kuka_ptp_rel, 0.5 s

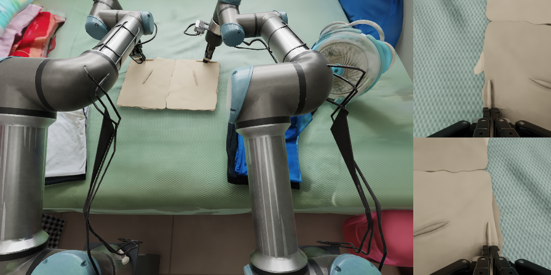R joints 97 -24 43 -112 -73 106, 844 23 22, 3 30 -95, 99 -15 -2, 6. L joints 87 -25 43 -109 -102 -94, 862 318 19, -1 -20 -98, -100 -1 1, 6. Camera 60 -10 802, 44 3 -90, 1 -100 -3

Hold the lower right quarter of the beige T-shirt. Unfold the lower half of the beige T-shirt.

R: PTP_REL {A1 0.31, A2 -3.49, A3 5.50, A4 -5.59, A5 -0.77, A6 0.11}
R: GRIP(0.0)
L: PTP_REL {A1 0.04, A2 -3.76, A3 6.06, A4 -5.86, A5 -0.29, A6 0.08}
L: GRIP(0.1)
